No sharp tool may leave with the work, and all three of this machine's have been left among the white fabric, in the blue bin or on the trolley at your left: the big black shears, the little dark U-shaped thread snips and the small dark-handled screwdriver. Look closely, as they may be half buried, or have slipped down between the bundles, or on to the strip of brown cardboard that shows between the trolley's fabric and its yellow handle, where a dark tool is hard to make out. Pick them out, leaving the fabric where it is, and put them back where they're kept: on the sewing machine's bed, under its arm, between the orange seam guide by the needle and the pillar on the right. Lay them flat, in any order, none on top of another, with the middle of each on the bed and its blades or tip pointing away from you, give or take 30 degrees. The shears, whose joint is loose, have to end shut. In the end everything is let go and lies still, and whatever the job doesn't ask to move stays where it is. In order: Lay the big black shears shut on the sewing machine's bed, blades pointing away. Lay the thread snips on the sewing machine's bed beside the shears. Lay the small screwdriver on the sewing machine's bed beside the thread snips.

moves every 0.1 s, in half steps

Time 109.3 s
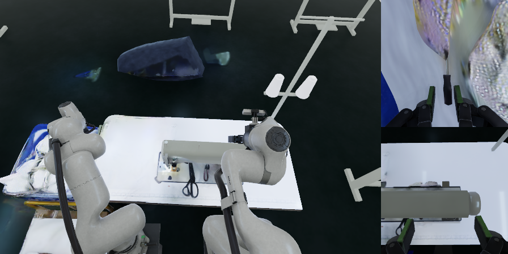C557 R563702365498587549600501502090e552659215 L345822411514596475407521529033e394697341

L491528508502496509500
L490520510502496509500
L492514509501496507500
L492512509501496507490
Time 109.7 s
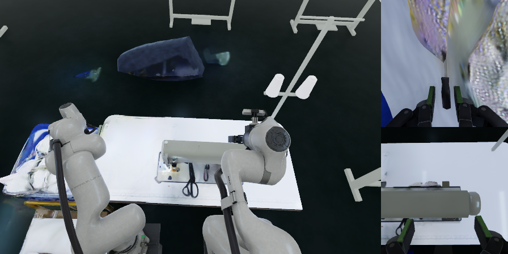C557 R563702365498587549600501502090e552659215 L345824411513596475407521529032e394698341

L492512509501496507490
L493514508501496507492
L493514508501496507500
L495514509501496507477
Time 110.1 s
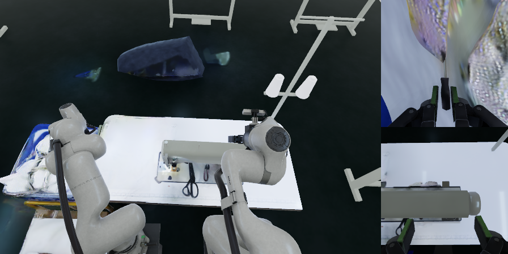C557 R563702365498587549600501502090e552659215 L345824411513596475406521529022e394699342

L493512511501496507477
L493510511501496507480
L493510511501496507486
L493510508501496507486
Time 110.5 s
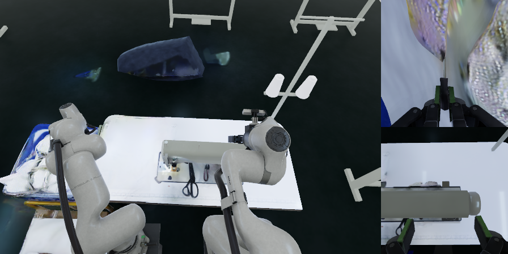C557 R563702365498587549600501502090e552659215 L345824411513596475406520528015e394699342

L495510507501498507486
L495510504
L497510503
L497510500
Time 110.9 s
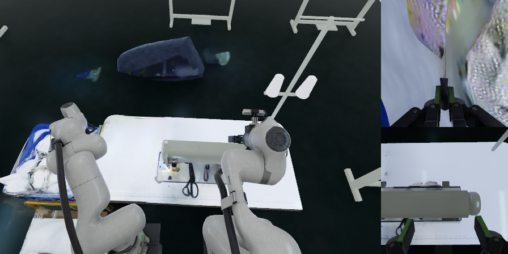C557 R563702365498587549600501502090e552659215 L344824412511596475405518527014e394699342

L497510500
L499500508
L501492520
L501476530
L502460534
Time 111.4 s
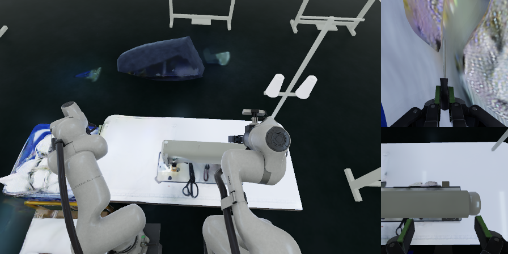C557 R563702365498587549600501502090e552659215 L344824415509597477405516528014e395700342

L500430526
L496402514
L497372493
L500346472496500495490
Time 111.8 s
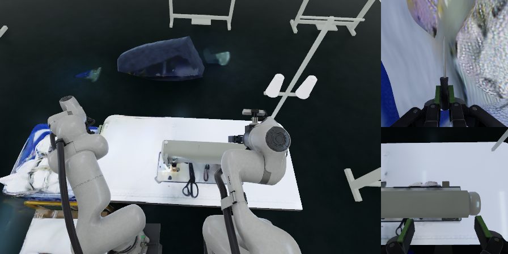C557 R563702365498587549600501502090e552659215 L343817420508597478405515528014e395700343

L507326451495500494490
L514362448494500492490
L522358434494502492490
L524356424494502492490
